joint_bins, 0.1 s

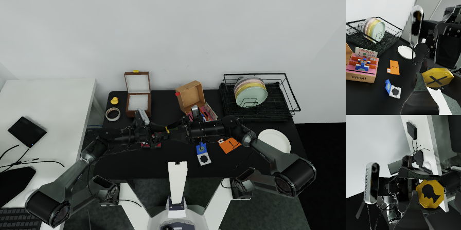R joints 31 69 -40 90 53 -4, 168 7 386, 6 97 -23, -32 -20 -93, 49. L joints -27 59 -37 -83 47 73, 168 29 386, 20 -93 -32, -87 -31 37, 39. Camera -167 10 1078, 51 -2 -86, -5 -100 -1

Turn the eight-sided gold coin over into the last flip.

129 128 128 128 127 128 129 128 128 128 128 128 128 86
